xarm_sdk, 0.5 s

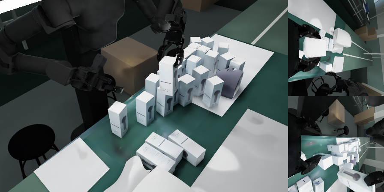R 143 -73 231, 9 78 -62, 99 -11 0, 88. L 361 64 382, 23 -69 -69, -97 -24 -8, 68. Camera 893 -746 1022, -49 58 -65, 77 64 -1
right.set_servo_cartesian([143.0, -72.7, 231.3, -180.0, -51.8, 83.4])
right.set_gripper_position(715)
left.set_servo_cartesian([361.4, 64.0, 381.9, -173.1, -46.2, -81.3])
left.set_gripper_position(550)

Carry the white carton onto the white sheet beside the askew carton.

right.set_servo_cartesian([143.0, -72.9, 231.2, -180.1, -51.8, 83.5])
left.set_servo_cartesian([510.8, 327.4, 422.0, -159.6, -47.1, -47.4])
left.set_gripper_position(523)
